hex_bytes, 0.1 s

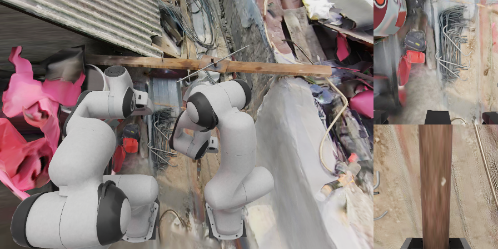R 84 1128 492, 1 100 -2, 100 -1 -10, 20. L -240 798 519, -1 100 0, 100 1 3, 78. Camera 1216, 1 86 52, 100 -1 0

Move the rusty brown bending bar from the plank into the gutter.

7E07F19028028007ADFFF800800800800800800000
